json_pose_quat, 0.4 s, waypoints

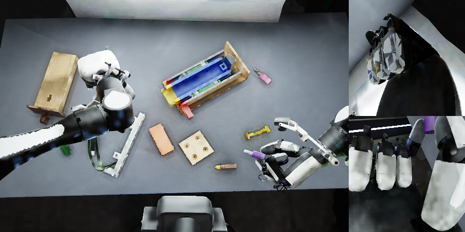R 283 -219 62, 21 39 -90, 88 -47 0, 16, tips 39 92 67, 40 52 74, 25 72 4, 39 72 -9, 55 69 -26. L 469 181 130, 27 -44 -85, 86 51 1, 74, tips 24 -120 73, 30 -23 76, 17 -69 6, 32 -69 -7, 46 -70 -20. Camera 155 8 867, 29 2 -96, 0 -100 -2
{"right": {"position": [0.283, -0.219, 0.062], "rotation": [0.116, -0.835, -0.502, -0.193], "gripper": 0.016, "thumb": [0.039, 0.092, 0.067], "index": [0.040, 0.052, 0.074], "middle": [0.025, 0.072, 0.004], "ring": [0.039, 0.072, -0.009], "little": [0.055, 0.069, -0.026]}, "left": {"position": [0.469, 0.181, 0.130], "rotation": [0.237, 0.480, 0.835, -0.128], "gripper": 0.074, "thumb": [0.024, -0.120, 0.073], "index": [0.030, -0.023, 0.076], "middle": [0.017, -0.069, 0.006], "ring": [0.032, -0.069, -0.007], "little": [0.046, -0.070, -0.020]}}

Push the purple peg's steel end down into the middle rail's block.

{"right": {"position": [0.342, -0.201, 0.095], "rotation": [0.158, -0.934, -0.308, -0.082], "gripper": 0.000}, "left": {"position": [0.470, 0.184, 0.130], "rotation": [0.237, 0.478, 0.836, -0.128], "gripper": 0.079, "thumb": [0.024, -0.119, 0.073]}}
